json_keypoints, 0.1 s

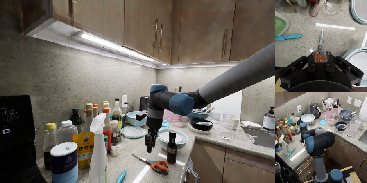R 581 176 87, 7 5 -100, 58 -81 0, 42. Camera 161 476 405, 88 -46 -10, -46 -89 3
{"arm": {"points": [572.5, 170.7, 206.8, 562.8, 201.5, 87.2, 598.6, 151.4, 87.2]}}

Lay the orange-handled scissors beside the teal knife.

{"arm": {"points": [568.2, 177.0, 199.5, 559.2, 208.0, 79.9, 591.5, 155.6, 79.7]}}
